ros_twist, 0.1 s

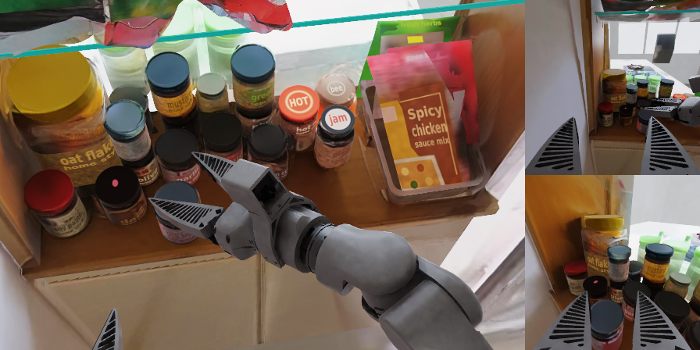R 501 106 123, 69 60 -42, 66 -75 0, 77. L 290 256 238, 94 0 -35, 0 -100 -1, 119. Camera 78 78 903, 47 -9 -88, -20 -98 0

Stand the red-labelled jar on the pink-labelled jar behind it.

right_twist: {linear: {x: -0.098, y: -0.036, z: -0.033}, angular: {x: -0.01, y: -0.02, z: -0.13}}
right_gripper: {position: 0.079}
left_twist: {linear: {x: 0.000, y: 0.000, z: 0.000}, angular: {x: 0.00, y: 0.00, z: 0.00}}
left_gripper: {position: 0.119}
